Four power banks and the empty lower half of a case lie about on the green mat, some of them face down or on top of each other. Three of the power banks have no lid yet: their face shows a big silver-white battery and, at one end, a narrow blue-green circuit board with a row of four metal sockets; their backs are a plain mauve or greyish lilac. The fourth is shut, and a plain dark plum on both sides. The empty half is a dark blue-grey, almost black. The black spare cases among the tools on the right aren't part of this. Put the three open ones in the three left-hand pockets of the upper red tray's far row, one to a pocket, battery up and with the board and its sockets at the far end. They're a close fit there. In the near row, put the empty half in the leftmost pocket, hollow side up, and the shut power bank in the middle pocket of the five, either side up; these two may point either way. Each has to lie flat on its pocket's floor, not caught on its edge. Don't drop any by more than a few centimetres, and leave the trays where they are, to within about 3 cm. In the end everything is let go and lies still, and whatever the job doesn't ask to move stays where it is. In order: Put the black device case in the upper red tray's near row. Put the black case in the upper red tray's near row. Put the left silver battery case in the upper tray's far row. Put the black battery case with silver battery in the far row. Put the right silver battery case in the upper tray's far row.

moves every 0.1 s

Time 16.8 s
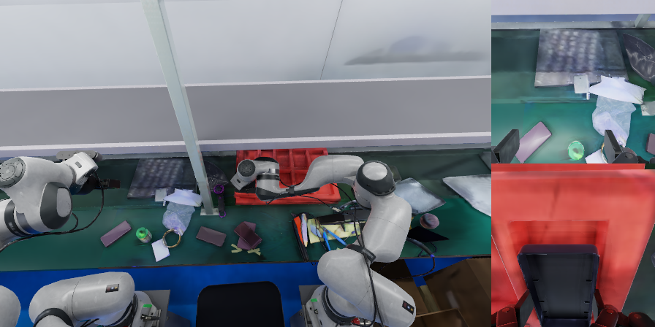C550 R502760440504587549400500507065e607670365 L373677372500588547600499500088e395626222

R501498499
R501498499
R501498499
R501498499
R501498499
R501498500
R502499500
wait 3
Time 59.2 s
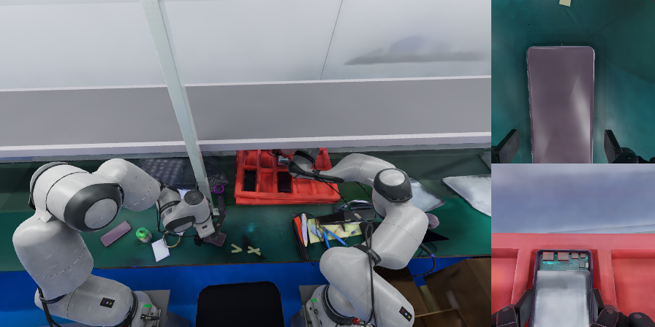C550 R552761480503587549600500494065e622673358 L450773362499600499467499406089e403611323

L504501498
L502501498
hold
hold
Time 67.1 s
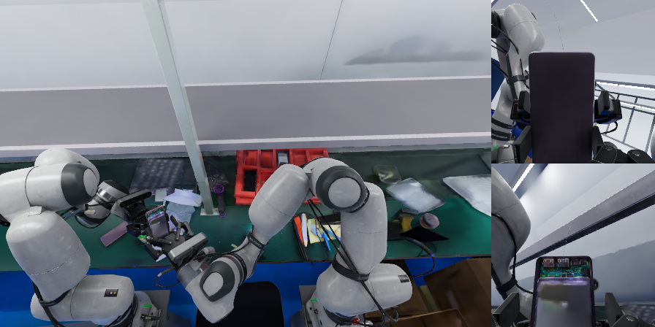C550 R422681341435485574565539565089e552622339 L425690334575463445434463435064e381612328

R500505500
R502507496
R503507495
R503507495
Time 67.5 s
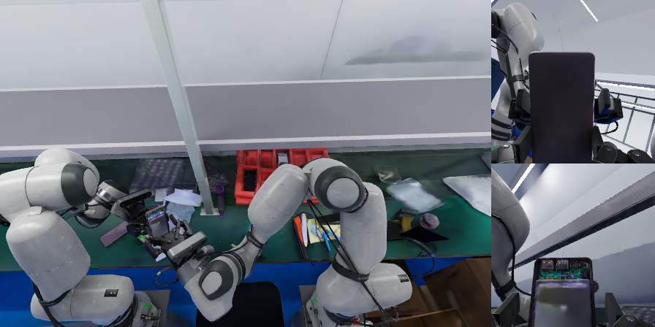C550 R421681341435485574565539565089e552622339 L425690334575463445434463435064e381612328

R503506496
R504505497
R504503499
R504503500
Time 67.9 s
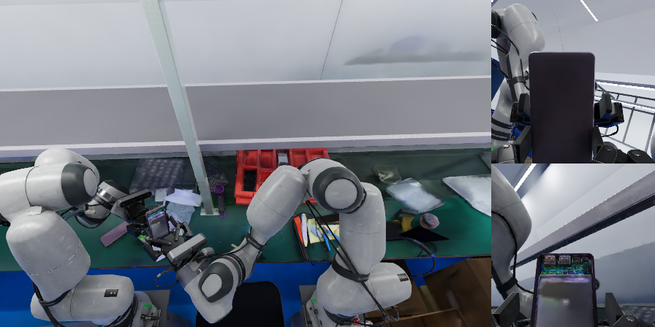C550 R421682340435484574565538566089e550622338 L425690334575463445434463435064e381612328

R504503501
R503503501
R502502501
R501502501
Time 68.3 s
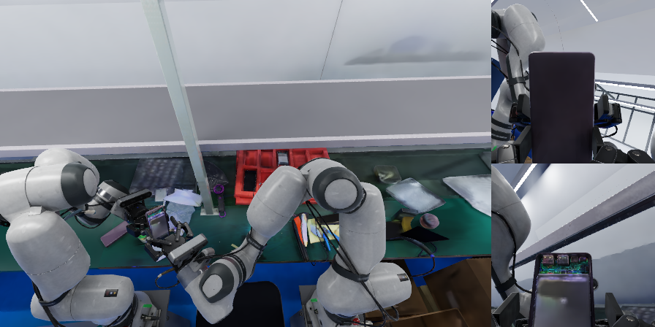C550 R422682340435484574566538565089e550622338 L425690334575463445434463435064e381612328

R501502501
hold
hold
hold
hold
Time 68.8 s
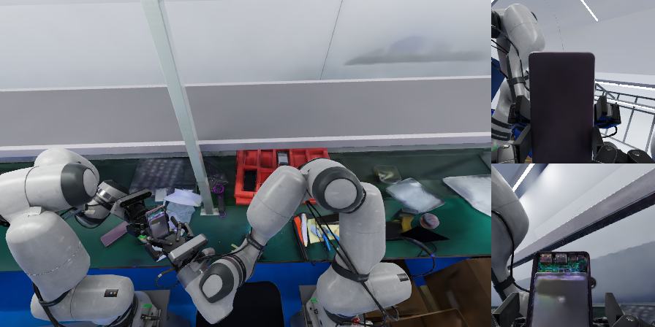C550 R422683340435485575566538565089e550623339 L425690334575463445434463435064e381612327

hold
hold
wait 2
R500498500500500500460
R500498500500500500460
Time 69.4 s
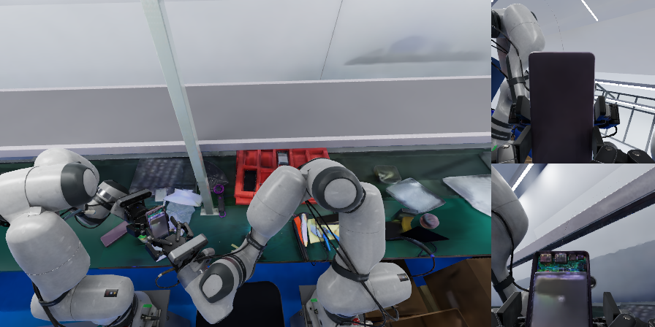C550 R422683340435485575566538565081e550623339 L425690334575463445434463435064e381612327

R500498500500500500460
R500499500500500500460
R500499501500501500460
R500500501500501500460
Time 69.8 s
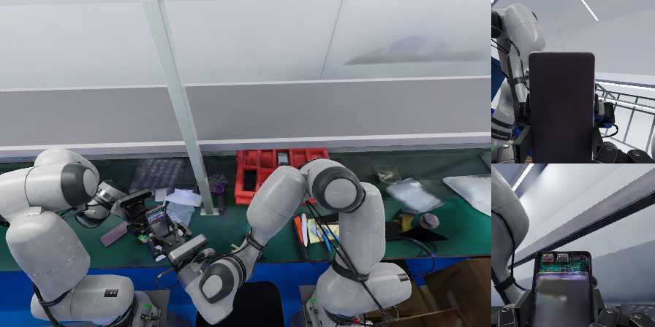C550 R422683340435485575566538565065e550623339 L425690334575463445434463435064e381612327

R500500501500501500460
R500500501500501500460
hold
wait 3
L499500500500500499524
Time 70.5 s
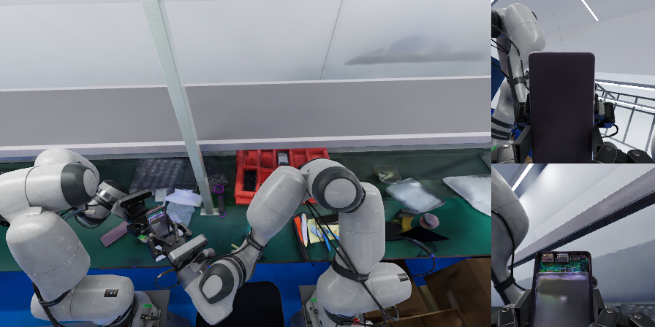C550 R422683340435485575566538565065e550623339 L425690334575463445434462435064e381612327

L499500500500500499524
L499500500500500499524
R498499500 L499500500500500499518
R497498498 L499500500500500499508
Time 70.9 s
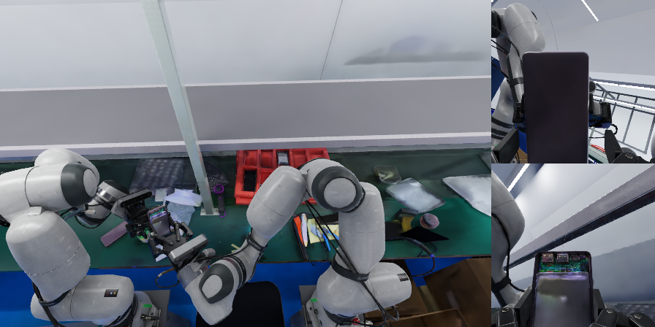C550 R423683341437486576567539563065e550623339 L425690334575463445434462435089e381612327

R496497498
R496497498
R497497497
R497498497
R497499498
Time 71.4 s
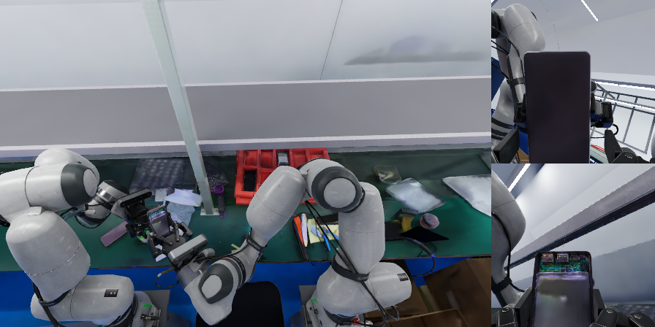C550 R422683340437486576567539563065e550623339 L425690334575463445434463435089e381612327

R498499498
R498499499
R503497496 L495503503
R508495493 L491505506
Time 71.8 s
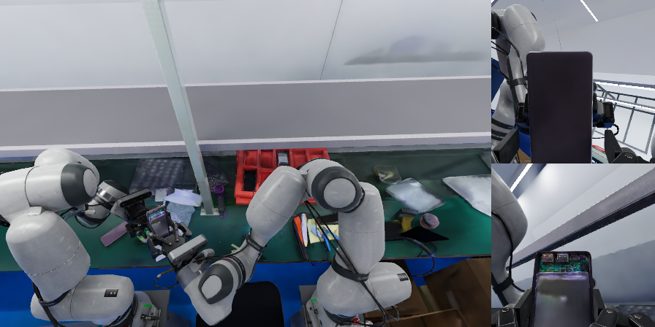C550 R422682340436485576567538564065e550623339 L425690334575463445434463435089e381612328

R524494487499500499490 L478512514500500502500
R540493481498502498490 L465519522500500504500
R560511495491509494490 L448528523499500516500
R574529509486516491490e532514528 L437535521499500526500
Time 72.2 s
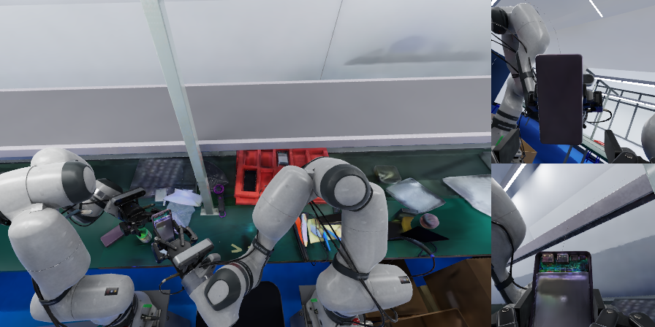C550 R430682337438491578570539560065e554622340 L415694338578469446437459434089e378614329

R580544522481520489490e531529540 L432539515498499538500
R581553528477523489490 L431540510499499546500
R581556531473524488490 L433538508500498550500
R580555530471524487490e541556553 L435534508501497551500
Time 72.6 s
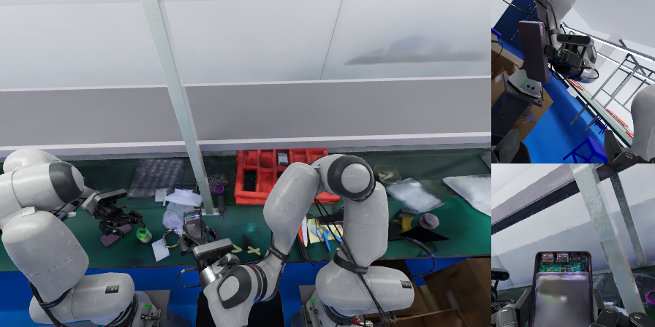C550 R452698345457513589585539535065e562629349 L394707339585502448461436434089e373611323

R579553529471522487490e549558550 L437532511504494551500
R579552527470521487490 L438532514506492551500
R579553527469520486490 L439533518509490550500
R580551526469519486490 L442533519511488549500
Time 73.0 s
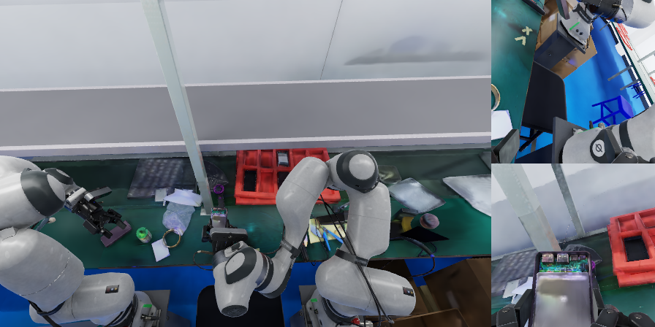C550 R473714356481542589595531505065e575641360 L374718343576546454500429429089e374604309

R578548528470517486490 L445532522514487547500
R576546529471515486490 L448531524516486546500
R573543533472512487490 L449529527519485544500
R571542536474510488490 L451529529520485543500
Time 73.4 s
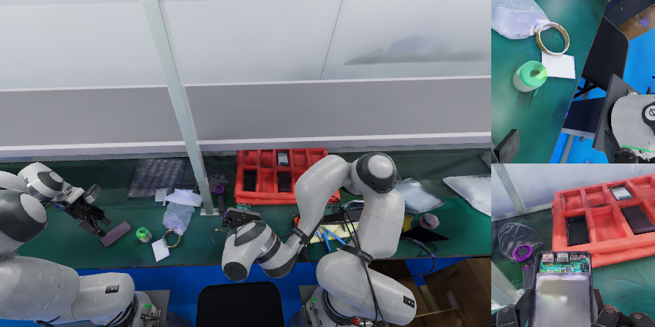C550 R495728369505564577598513483065e596652363 L355729351550582471538450422089e376600293

R569540541476507489490 L453528530521486542500
R566538545478505490490 L454529530521486541500
R563535550480503492490 L462535526518487535500
R560533554482502493490 L469542522516488529500
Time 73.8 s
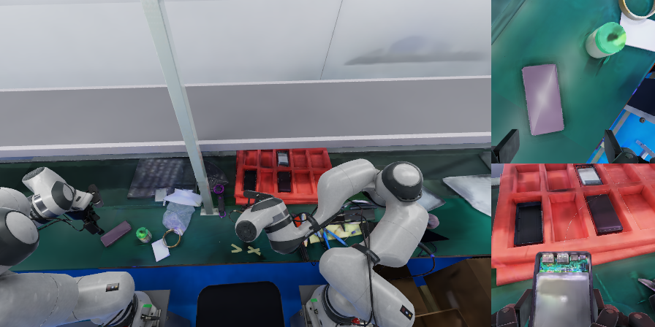C550 R517740385519576562597495476065e618659357 L340739359514599492561485422089e378599285

R554530561485500494490 L481544514510490519500
R549529566487498495490 L488544509506492512500
R535525575490496498490 L492536506502494507500
R524521582492495500490 L494527506501495505500
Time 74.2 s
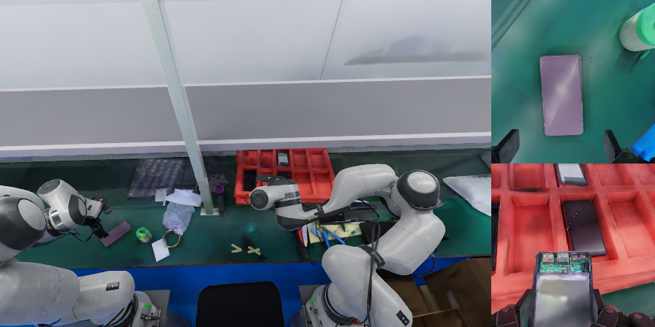C550 R533749407525581552596485477065e629663351 L337751360502600499566498425089e377600292

R509515589495493503490 L496517506501496503500
R497511593497492505490 L497509507501496502500
R489509596499492507490 L498504507502496501500
R483510597499492508490 L499501508502497501500
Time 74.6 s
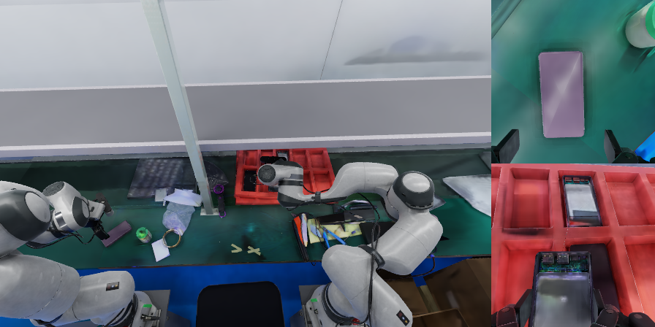C550 R536752436520583553598487484065e629668352 L336754360501600498567498426089e376600296

R480511598499492510490e472523525 L499501508502497501500
R480512599500493511490e466522527 L499501507502497501500
R482511593500495510490 L499501506501497501500
R484509586499496509490 L499502504
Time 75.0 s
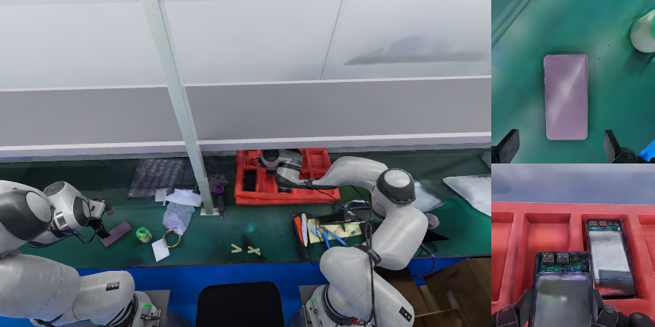C550 R533755464510583555599494491065e621674358 L336754361500600500568500427089e376600296

R484510570498498508490 L499501502
R485512556497499507490e460510521 L498501501
R487516535497499506490e469502515 L498500501
R490516520498500505490 L498499501
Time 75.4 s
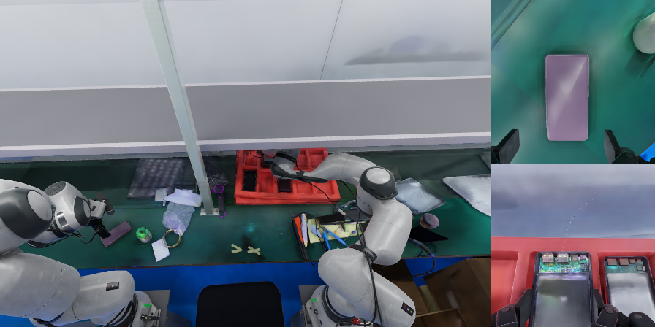C550 R530758481506583555600498493065e611678363 L336754362500600500569500428089e376600297

R494509509498500503490
R496504503498500503490
R496501500498500503490
R496500498498500503490
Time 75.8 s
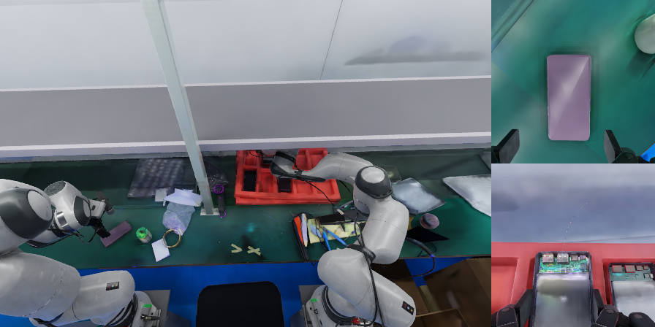C550 R530760483505583555600498493065e609679364 L335754362500600500569500428089e376600297

R496501497498501503490
R496501496498501502490
R497501497
hold
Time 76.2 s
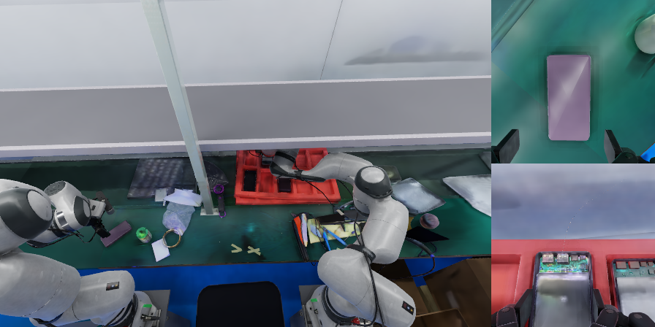C550 R528760482504584553600500493065e609679365 L335754362500600500569500428089e376600297

hold
R501498500
R502498500
hold
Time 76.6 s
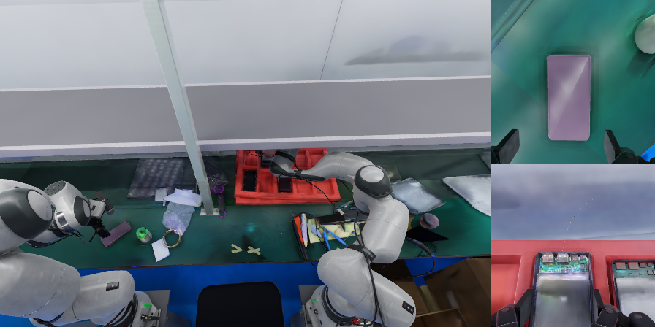C550 R529760482504584554600499493065e608678365 L335754362500600500569500428089e376600297

hold
hold
hold
hold
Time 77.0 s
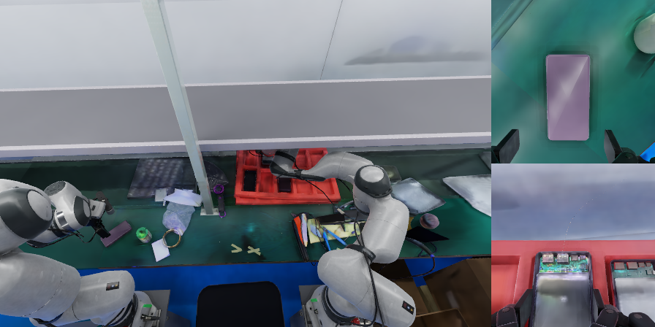C550 R529760482504584554600499493065e608677365 L336754362500600500569500428089e376600297

hold
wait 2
R499502499 L500504500
R499504499 L500509499
R498507498500499501490 L501522498
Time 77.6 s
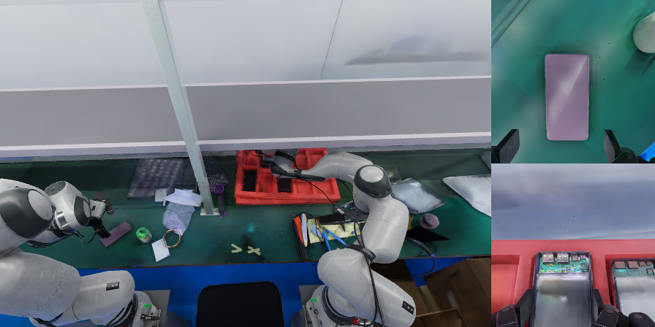C550 R529760482504584553600500492065e608677365 L336755361500600499569499428089e376601299

R498508498e498494501 L501533498
R499507498e497492501 L500541499
R500504499 L499545499
L496540499
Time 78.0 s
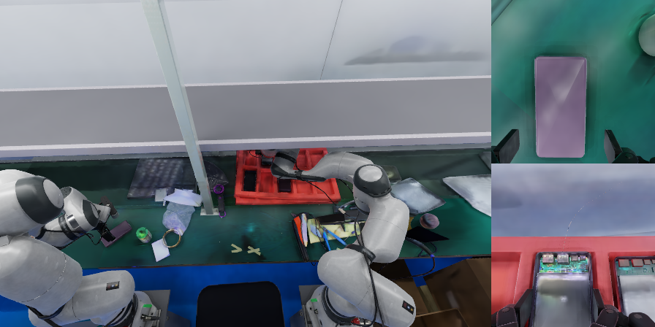C550 R528762482503584554600501493065e608676365 L338764361502600499570498429089e375604308

L494534500501502502500
L491525501501502502500
Re496492501 L491519502501502502500
Re496492501 L491511502
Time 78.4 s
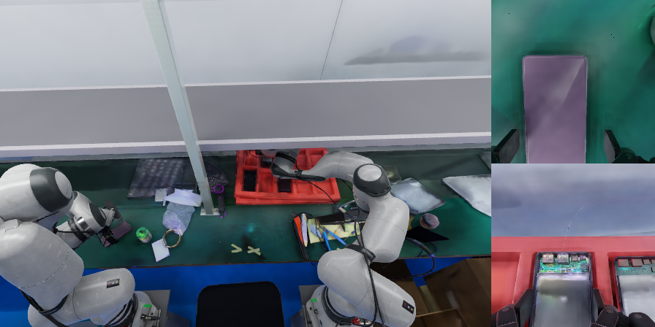C550 R528762482503584554600501493065e607675365 L338772361502600498570497428089e372608317

L492506502502501502500
L493503501502501502500
L493501500502501502500
L494501500502501502500
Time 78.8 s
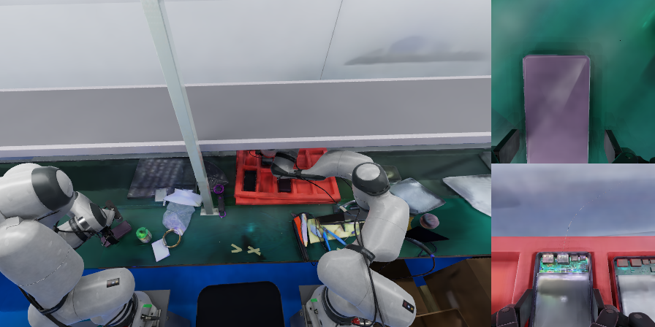C550 R528762482504584554600500493065e606673365 L337773361502600499570498428089e372608319

L494501500502501502500
L495501499
L497501498
L499501498
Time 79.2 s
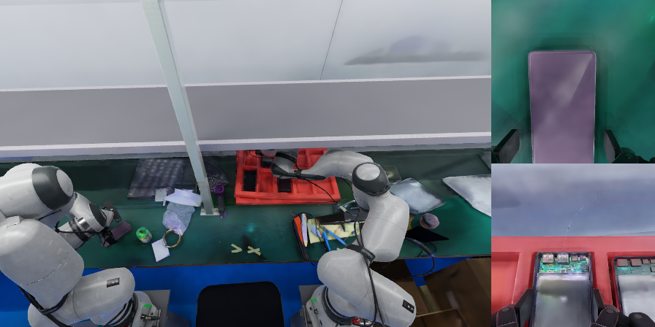C550 R528762482503584554600500493065e606673365 L336773361500600500569500428089e371609319

hold
L502500499
L502499499
L501499499
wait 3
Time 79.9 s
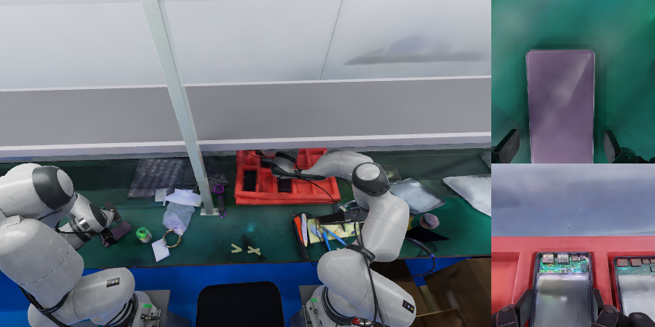C550 R528762482503584554600500493065e606673365 L336773361500600500569500427089e371609319

R500501499500500500524 L501499500500500500460
R500501499500500500524 L501499500500500500460
R500501499500500500524 L501499500500500500460
R499500500500500500517 L500499500500500500460
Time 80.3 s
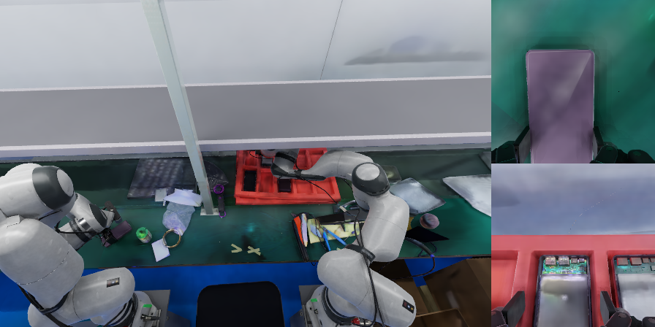C550 R529762482504584553600500493084e606673365 L336773361500600500569500427065e371609319

R499499500500500500509 L500499500500500500460
R499498501 L500499500500500500460
L500499500500500500460
hold
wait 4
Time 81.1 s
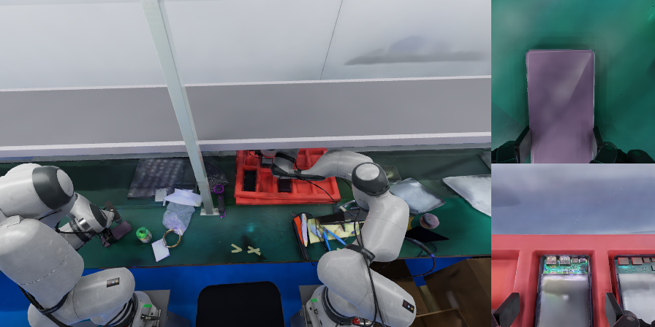C550 R528762482504584554600500493089e606673365 L336773361500600500569500427065e372609319

R501496495501499501500 L500492500
R501495489501497501500 L500486500
R503490472503493502500 L501467500500501499490
R505485456504489502500 L503451500
